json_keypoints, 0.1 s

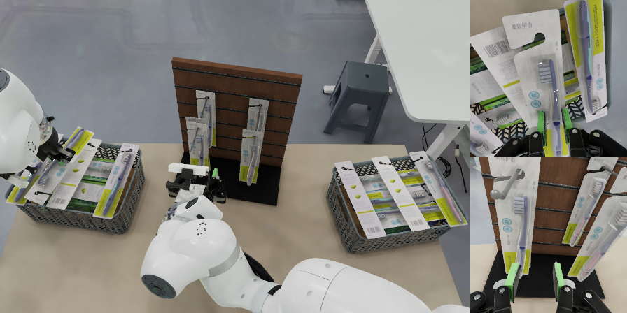R 647 43 193, 93 -20 -31, -19 -98 8, 40. L 691 422 194, 24 9 -97, 35 92 17, 21. Camera 146 5 956, 59 -4 -81, -2 -100 3
{"right": {"points": [535.0, 67.0, 229.7, 652.1, 72.1, 190.4, 641.0, 13.7, 195.0]}, "left": {"points": [663.2, 411.6, 309.8, 698.7, 441.0, 197.1, 684.3, 403.4, 190.2]}}

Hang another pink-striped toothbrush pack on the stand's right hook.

{"right": {"points": [521.8, 17.7, 253.3, 629.7, 12.6, 193.1, 617.6, -44.6, 205.9]}, "left": {"points": [628.3, 350.8, 323.7, 677.3, 384.5, 219.0, 665.8, 369.8, 210.8]}}
